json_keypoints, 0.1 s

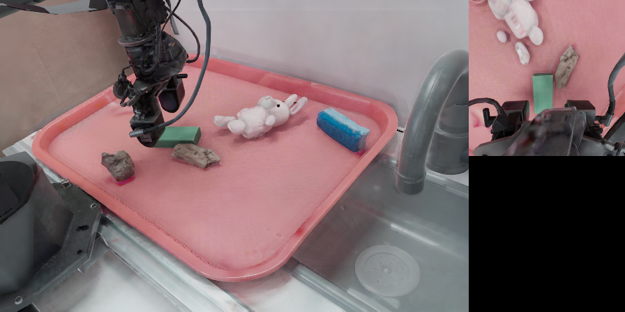R 205 20 50, -2 -2 -100, -87 -49 3, 43. Camera -14 -363 310, 50 61 -62, 67 -72 -16
{"arm": {"points": [207.5, 22.4, 170.1, 232.8, 35.9, 49.3, 177.6, 4.9, 50.9]}}

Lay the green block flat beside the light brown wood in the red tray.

{"arm": {"points": [206.5, 22.0, 206.4, 236.6, 37.4, 86.9, 180.6, 5.7, 86.0]}}
